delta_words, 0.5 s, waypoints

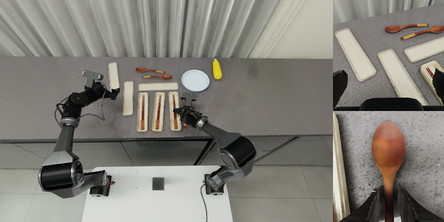R 126 809 477, 10 81 58, 98 1 -18, 16. L -262 657 516, 30 54 78, 94 -1 -35, 97. Camera 826, 2 86 51, 100 -2 0

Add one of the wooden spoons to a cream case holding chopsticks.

R right 1 near 1 tipaway 0 close 9 L right 0 tipaway 0
